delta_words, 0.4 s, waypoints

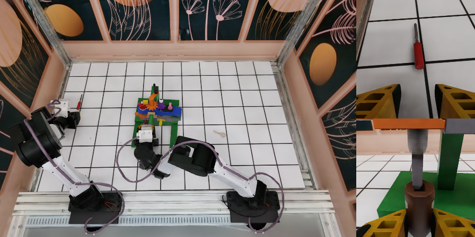R -133 911 480, -7 4 100, 100 1 7, 22. L -482 927 551, 5 57 82, 100 -1 -6, 33. Camera 967, 1 87 49, 100 -1 0

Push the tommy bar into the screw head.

R left 3 away 2 tipaway 1 ccw 1 tipleft 2 close 22 L right 0 close 1
